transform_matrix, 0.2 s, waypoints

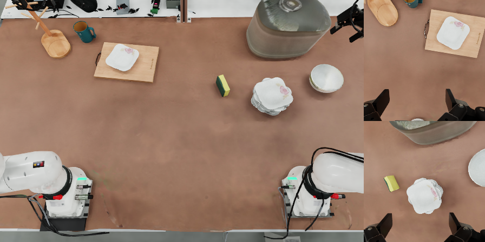R 470 -557 408, 2 33 -94, -13 -94 -33, 89. L 531 488 498, 1 3 -100, 5 -100 -3, 88. Camera -92 7 1032, 36 1 -93, 0 -100 -1
right matrix: 0.991 -0.130 0.023 0.470 -0.130 -0.936 0.328 -0.557 -0.022 -0.328 -0.944 0.408; gripper: 0.089
left matrix: 0.999 0.052 0.008 0.531 0.052 -0.998 0.030 0.488 0.009 -0.030 -1.000 0.498; gripper: 0.088

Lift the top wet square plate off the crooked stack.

right matrix: 0.971 -0.176 0.163 0.415 -0.237 -0.795 0.558 -0.560 0.031 -0.580 -0.814 0.321; gripper: 0.049
